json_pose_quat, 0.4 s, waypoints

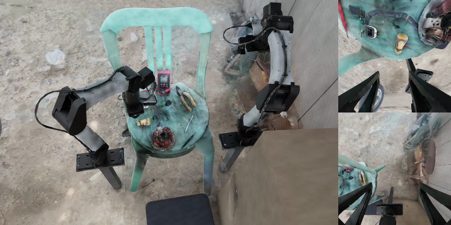R 273 -373 299, 45 2 -89, -1 -100 -3, 98. L 159 154 123, 7 8 -99, -98 -20 -8, 61. Camera -434 94 1055, 51 -9 -86, -16 -99 1
{"right": {"position": [0.273, -0.373, 0.299], "rotation": [0.013, -0.973, 0.007, -0.231], "gripper": 0.098}, "left": {"position": [0.159, 0.154, 0.123], "rotation": [0.052, -0.773, 0.632, -0.003], "gripper": 0.061}}

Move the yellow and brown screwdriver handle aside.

{"left": {"position": [0.150, 0.109, 0.070], "rotation": [0.000, -0.707, 0.708, -0.006], "gripper": 0.060}}
